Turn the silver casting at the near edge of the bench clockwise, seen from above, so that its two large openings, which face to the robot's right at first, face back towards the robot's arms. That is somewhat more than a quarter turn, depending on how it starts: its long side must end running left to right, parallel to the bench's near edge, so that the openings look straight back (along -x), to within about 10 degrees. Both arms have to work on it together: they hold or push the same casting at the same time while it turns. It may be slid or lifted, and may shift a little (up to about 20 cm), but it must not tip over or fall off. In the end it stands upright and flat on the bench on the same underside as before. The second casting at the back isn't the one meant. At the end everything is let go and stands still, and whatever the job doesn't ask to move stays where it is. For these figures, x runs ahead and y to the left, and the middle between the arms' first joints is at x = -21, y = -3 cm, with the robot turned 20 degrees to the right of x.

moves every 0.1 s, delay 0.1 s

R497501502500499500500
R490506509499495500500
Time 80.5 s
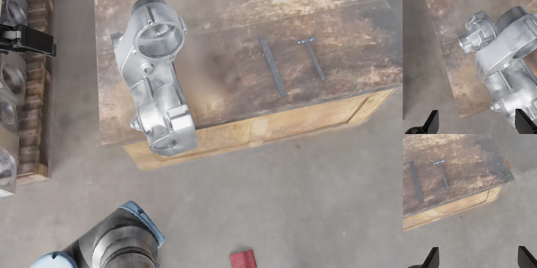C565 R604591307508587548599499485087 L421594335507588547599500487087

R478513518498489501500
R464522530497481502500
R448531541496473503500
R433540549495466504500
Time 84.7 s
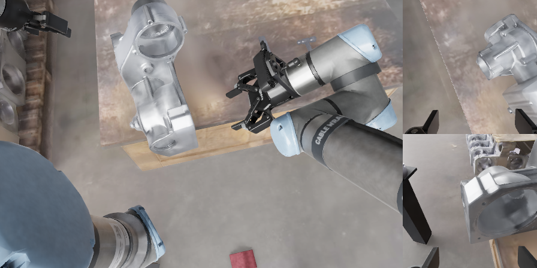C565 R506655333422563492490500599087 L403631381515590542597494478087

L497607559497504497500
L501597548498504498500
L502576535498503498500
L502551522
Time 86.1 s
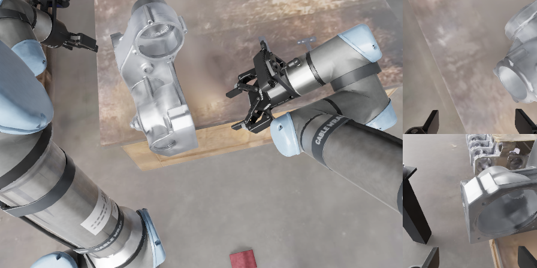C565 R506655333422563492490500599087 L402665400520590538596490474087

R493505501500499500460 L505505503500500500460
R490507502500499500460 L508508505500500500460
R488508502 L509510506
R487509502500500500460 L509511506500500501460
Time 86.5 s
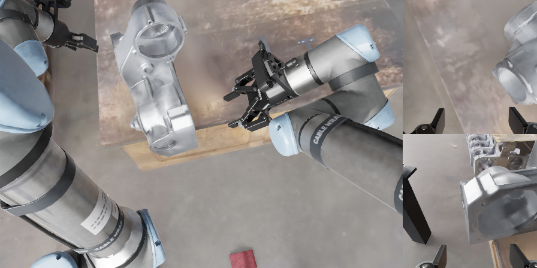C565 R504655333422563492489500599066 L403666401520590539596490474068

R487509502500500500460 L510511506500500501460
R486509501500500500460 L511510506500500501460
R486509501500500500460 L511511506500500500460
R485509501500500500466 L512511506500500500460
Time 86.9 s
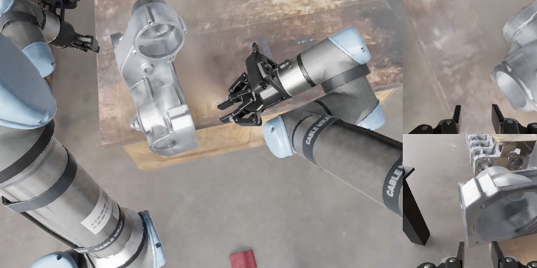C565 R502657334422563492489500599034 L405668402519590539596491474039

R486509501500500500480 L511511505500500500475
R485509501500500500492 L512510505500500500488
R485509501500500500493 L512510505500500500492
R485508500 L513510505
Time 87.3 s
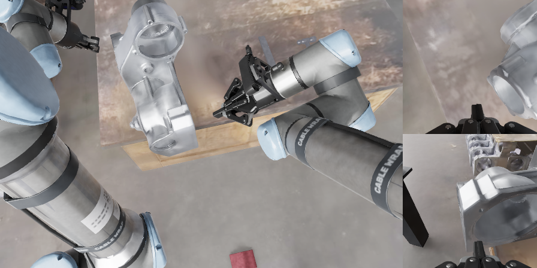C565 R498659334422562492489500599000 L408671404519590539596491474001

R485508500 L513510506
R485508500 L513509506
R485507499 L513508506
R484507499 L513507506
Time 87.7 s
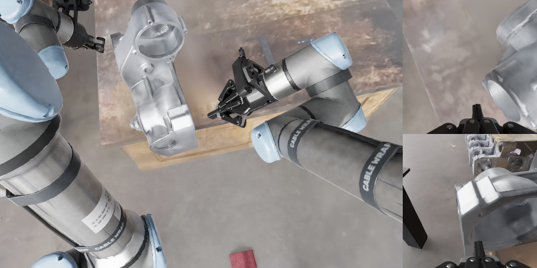C565 R495660334422562492489499599000 L411673405520590539596490474000

R484506498 L513506506
R484506498 L514506506
R484506498 L514506506
R487505498 L511505505
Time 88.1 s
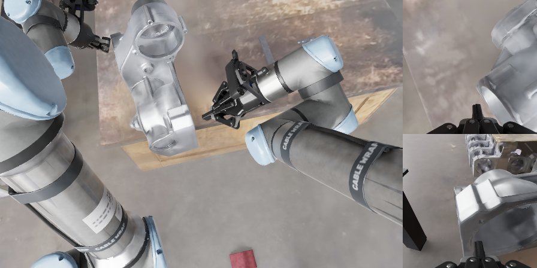C565 R491662334422562492489499599000 L415674407520590539596490474000

R490504498 L509503503
R490503498 L508503503
R490503498 L509502503
R490502497 L509502503
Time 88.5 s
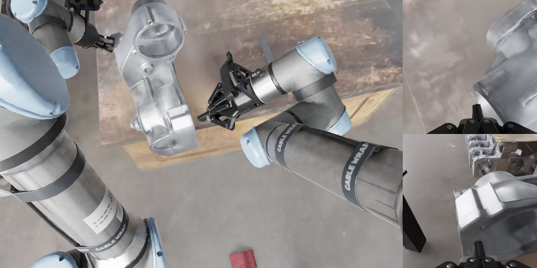C565 R488662333422562492489499599000 L417675408520590539596490474000

R490502497 L509501503
R490502496 L509501504
R491502496 L508500504499500499500
R491502495499501501500 L508500506
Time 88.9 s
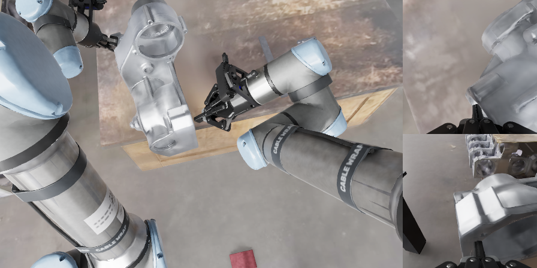C565 R486662333422562492489499599000 L419676409520590539596490474000

R491502494 L508500506499499498500
R490502493499503502500 L511501508499499497500
R489503492499503502500 L513501509498499497500
R488502492499504502500 L515501509498499496500
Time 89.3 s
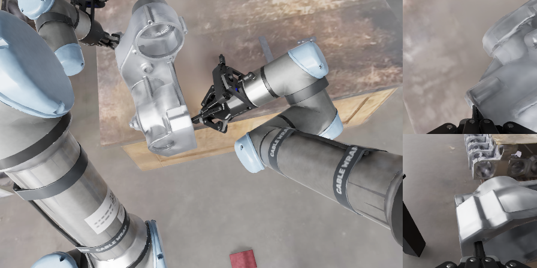C565 R484662332421561493491500600000 L421676410520590538596489475000

R487503491499504503500 L516501509498499496500
R487502491500504503500 L516500509498498496500
R487502491500504503500 L516500509498498496500
R486502492500504503500 L516500509498498496500
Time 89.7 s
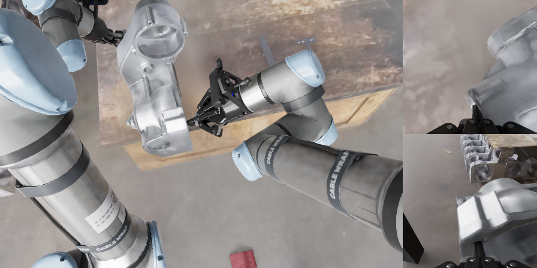C565 R481662330420560496494500600000 L424676413522590537596486476000

R486503492499504503500 L516500509498499496500
R486503492499503503500 L517501509498499495500
R486503492499503503500 L517501508498499495500
R486502493499503503500 L517501508498499495500
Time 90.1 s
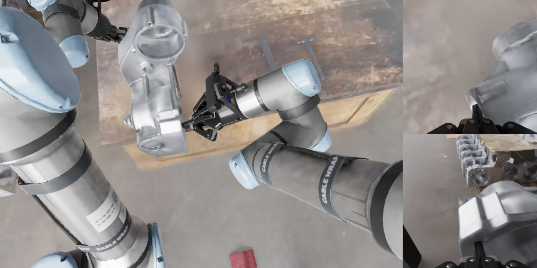C565 R478662329418557498497499600000 L427676415524590537596483478000

R486502493500504503500 L517501507498499496500
R485502493500504503500 L518501507498499496500
R485502493500504503500 L518501507498498496500
R485503494500504503500 L518501507497498496500
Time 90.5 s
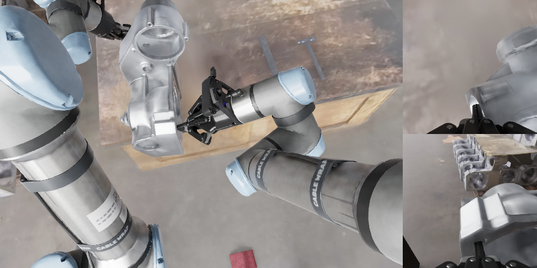C565 R474662327417555501501499600000 L430676417527589536596479479000

R485503494499503503500 L518500506497498496500
R486503495499503503500 L518500506497499496500
R486502495499503503500 L518500506497499496500
R486502495500504503500 L519501505497499496500
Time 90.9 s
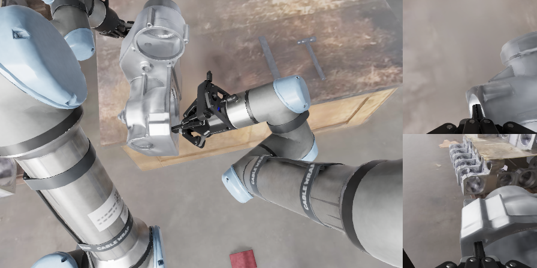C565 R471662326415553503504499600000 L434676419529589534595476482000

R486502495500504503500 L519501505497499496500
R485502495500504503500 L519501505497499496500
R485503496500504503500 L519501504497499496500
R485503496500503503500 L519501504497499496500
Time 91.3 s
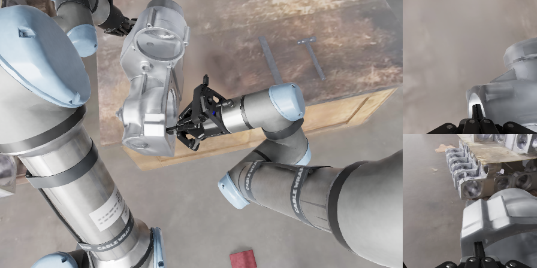C565 R467662325414550506507499600000 L438676420531589533595473483000

R485503496500503503500 L519501504497499496500
R485502496500503503500 L519501503497499496500
R485502497500503503500 L520501503497499496500
R485502497500504503500 L520501503497499496500
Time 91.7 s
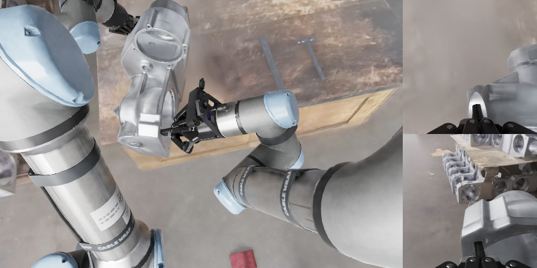C565 R464662325413548509510499600000 L441676421533589531594470485000

R485502498500504503500 L520501502497499496500
R485502498500504503500 L520501502497499496500
R485502498500504503500 L520501502497500496500
R485502499500503503500 L520501501497500496500
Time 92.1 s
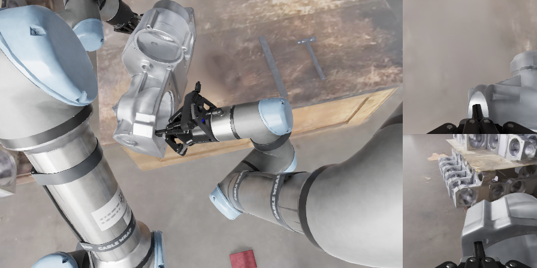C565 R460663324412546512513499599000 L445676422535589530594467487000

R484502499500503503500 L520501501497500496500
R484502500500503503500 L520501500496500496500
R484502500500503503500 L520501500496499496500
R485502500500504503500 L520501500496499496500
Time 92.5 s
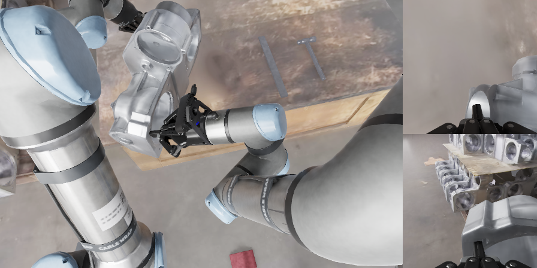C565 R457663324411543514516500599000 L449676423538588528593464488000

R485502500500504503500 L520501500496499497500
R485502501500504503500 L520501499496500497500
R484502501500504503500 L520501499496500497500
R484501501500503503500 L520501498496500497500
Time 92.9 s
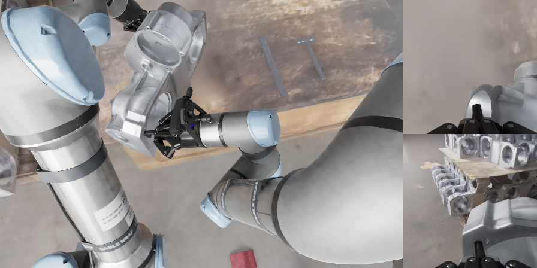C565 R453663324410541517519500598000 L453676423540588526592462490000

R484501501501503503500 L520501498496500496500
R485501502501503502500 L521501498496500496500
R485502502501503502500 L521501497496500496500
R485502503500504502500 L521501497496500497500
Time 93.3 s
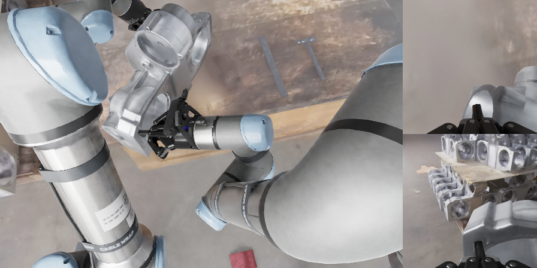C565 R449663325410538520522500598000 L457676423542588523591459491000

R485502503500504502500 L521501496496500497500
R485502503500504503500 L520501496496500497500
R485502503500503503500 L520501496496500497500
R485502503501503503500 L520502495496500497500
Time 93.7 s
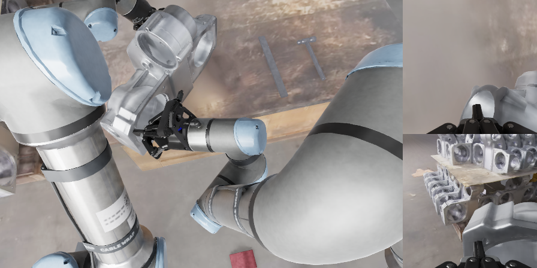C565 R446663326410537523524500597000 L461676423543588522590457493000

R485502504501503502500 L520502495496500497500
R485502504501503502500 L520502495496500497500
R485502504500504502500 L520502495495500497500
R485502505500504502500 L520501494495500497500
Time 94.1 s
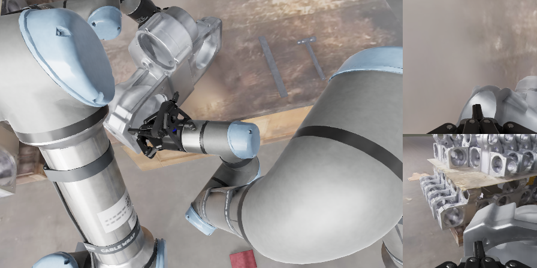C565 R443663327410534526527500596000 L465676423545587519589455494000

R485502505500504502500 L520501494495500497500
R485502505501503502500 L520501493495501497500
R486502506501503502500 L519501493495501498500
R486502506501503502500 L519502493495501498500
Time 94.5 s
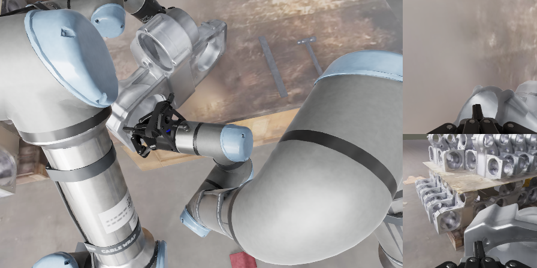C565 R439663328410532529530500595000 L469676422547587516588453496000

R486502506501503502500 L519502492495501498500
R486502506500503502500 L519502492495500498500
R486502507500503502500 L519502491495500498500
R486502507500504502500 L519502491495500497500
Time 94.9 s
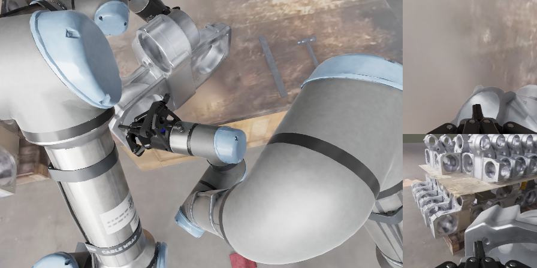C565 R436663330410530531533499595000 L473676421548587513587452497000

R486502507501504502500 L519502491495501498500
R487502507501504502500 L518502490495501498500
R487502508501503502500 L518501490495501498500
R487502508501503502500 L518501490495501498500
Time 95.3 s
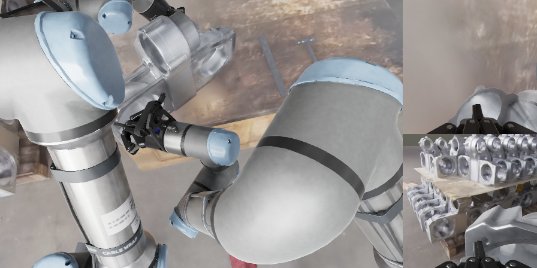C565 R433663332410528534536500593000 L477676419550586510587450499000

R487502508501503502500 L518501489495501498500
R487502508500503502500 L518502489495501498500
R487502509500503502500 L518502489495501498500
R488502509500503502500 L517502488495501498500
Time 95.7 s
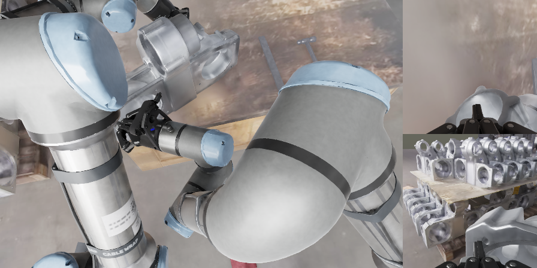C565 R430663334411526537538499592000 L480676417551586507586449500000

R488502510501503502500 L517502488495501498500
R488502510501503502500 L517502488495501498500
R488502510501503502500 L517502488495501499500
R488502510501503502500 L516502487494501499500
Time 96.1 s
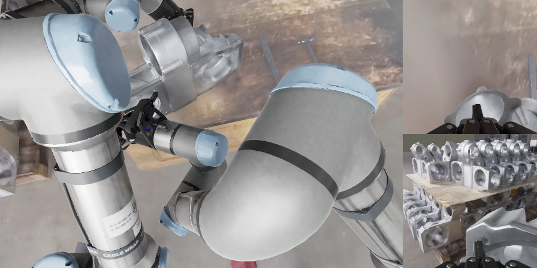C565 R427663336411524539540500592000 L484676415552585504585448501000

R488502510501503502500 L516502487494501499500
R489502511501504502500 L516502487494501499500
R489502511500504501500 L515502486494501499500
R490502510500503501500 L515502487495501499500
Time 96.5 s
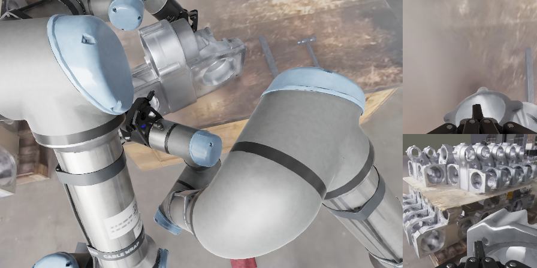C565 R424662339412522542543500590000 L487676413553585500585447503000

R492503508 L512501489496501499500
R493503508500502501500 L511501489496501499500
R493503507 L510501489496500499500
R493503508500502501500 L510501489496500499500
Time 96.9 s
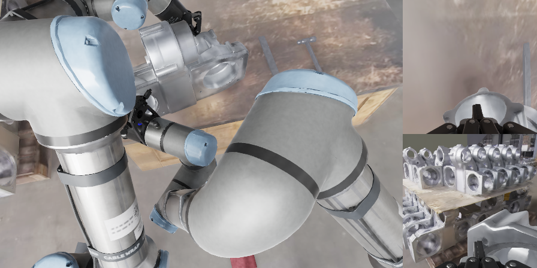C565 R422662341413521544545500589000 L490676411553585497585447504000

R494503507 L510501489496500500500
R494503507501502500500 L509501490496501500500
R495503506 L509501490496501500500
R495503506500502500500 L508501491497501500500
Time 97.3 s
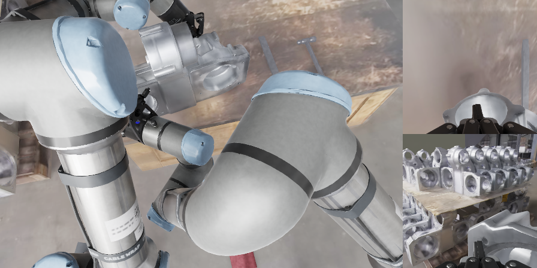C565 R421662343413520545546500589000 L492676409554584495584447505000

R495502505 L507501492497501500500
R496502505 L506501492
R496502504500501500500 L506501492
R497503504 L506501493497500500500
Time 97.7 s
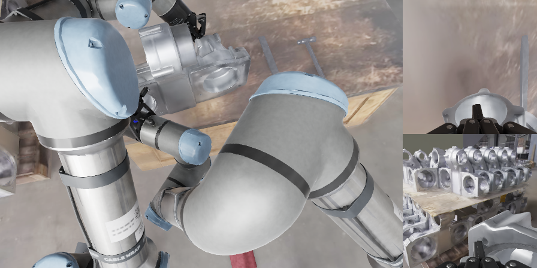C565 R420662344414520546547500588000 L493676408553584493584447506000

R497503504 L505501493
R497503504500501500500 L505501493
R498503503 L505501493
R498503504 L504501493498501499500
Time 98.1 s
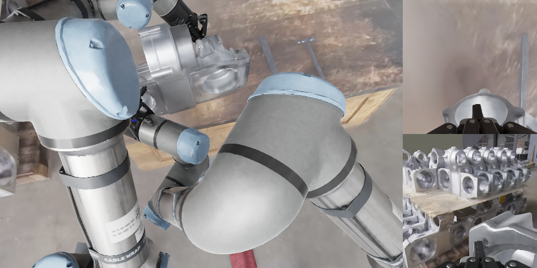C565 R419662345414520547548500588000 L494676407553584492584447507000

R498503503 L504501493
R498503503500501500500 L504501493
R498503504 L504501493498501500500
R498503504 L504501493
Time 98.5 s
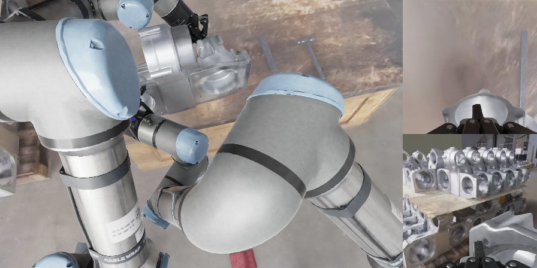C565 R418662346414519547548500588000 L495676406554584492584446507000

R498503504 L504500493497501500500
R498503503 L504500493
R499503503 L503500494
R499503502 L503500496
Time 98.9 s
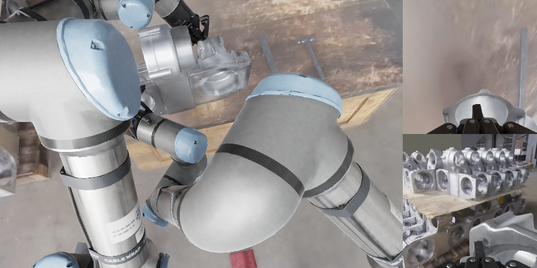C565 R418662347414519548548500587000 L495676405554584490584447507000

R500503501 L502501496
R500503501 L502501497
R500503501 L502501497
R500503500 L502501497
R500502500 L501501497
R501502500 L501501497
L501501498
L501501498
R505500497 L500498502
R509499494 L499494506
R514496491 L497490509
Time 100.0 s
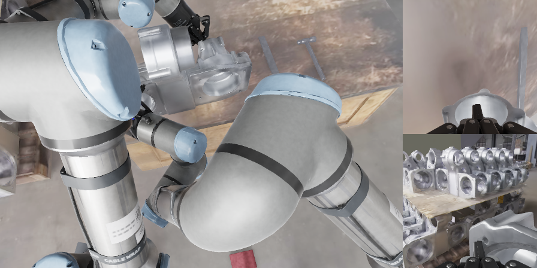C565 R418663347414520548549500587000 L496676405554584489584447507000

R517492489 L494486512
R519490488 L492484513
R519490488 L491483513
R515491490 L493487510
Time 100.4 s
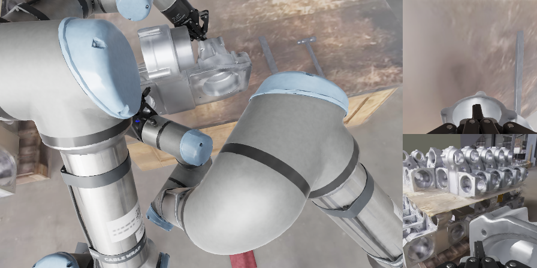C565 R422663345414520548549500587000 L495673407554583489584446507000

R515491491501501501524 L492486508500500500524
R516490492501501501524 L491486506500500500524
R518489491501501501524 L489484506500500500524
R519488491500500501524 L488482505500500500524
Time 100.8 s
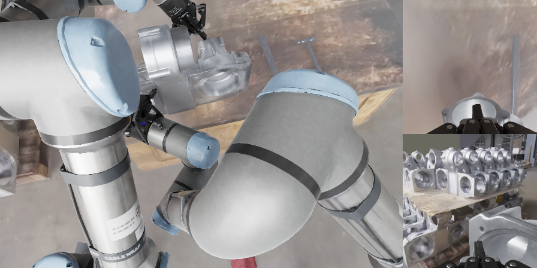C565 R426661343415520548549500587007 L493669410554583489584446507006

R518488491500500501510 L488481505500500501513
R519487492500500501534 L488479504500500501534
R519487492500500501535 L487479502500500501535
R520486492500499500534 L487478501500500500535
